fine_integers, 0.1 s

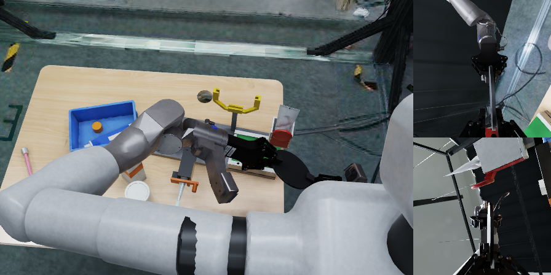R 276 26 203, 28 88 38, -30 45 -84, 5. L 295 106 246, 0 -88 -47, -29 45 -85, 15. Camera -147 225 1115, 49 4 -87, 8 -100 0
27619,2646,20343,-11040,4327,1083,486,29466,10635,24599,3771,-25443,15293,1505

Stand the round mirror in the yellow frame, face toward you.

27619,2646,20343,-11056,4324,1081,0,29118,10498,24298,3835,-25350,15268,0
